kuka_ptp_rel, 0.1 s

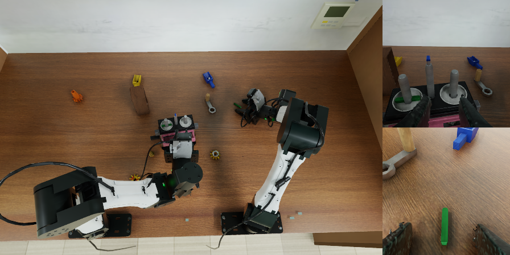R joints -22 130 68 1 -60 -57, 457 -270 16, 54 72 -44, 80 -60 0, 56. L joints -71 93 35 39 -69 -18, 262 -22 179, 99 -1 -12, -1 -100 1, 27. Camera -46 -36 878, 43 -2 -90, -2 -100 2

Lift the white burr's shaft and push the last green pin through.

R: PTP_REL {A1 -0.04, A2 -0.08, A3 -0.10, A4 -0.05, A5 -0.01, A6 -0.08}
R: GRIP(56.8)
L: GRIP(28.0)
